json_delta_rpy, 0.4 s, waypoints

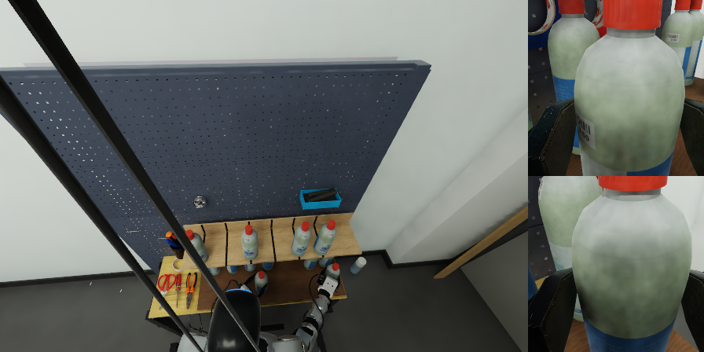R 318 -382 134, 86 -50 -9, -50 -87 -1, 58. L 270 -44 139, 77 -64 6, -64 -77 1, 58. Camera -41 -61 1145, 70 2 -72, 4 -100 1

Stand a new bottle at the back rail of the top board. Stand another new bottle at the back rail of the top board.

{"right": {"position": {"x": -2.1, "y": 1.9, "z": 12.0}, "rotation": {"roll": 0.0, "pitch": 0.0, "yaw": 5.2}, "grip": 0.20}, "left": {"position": {"x": -4.1, "y": 3.9, "z": 14.0}, "rotation": {"roll": 0.0, "pitch": -1.0, "yaw": -3.2}, "grip": 0.21}}
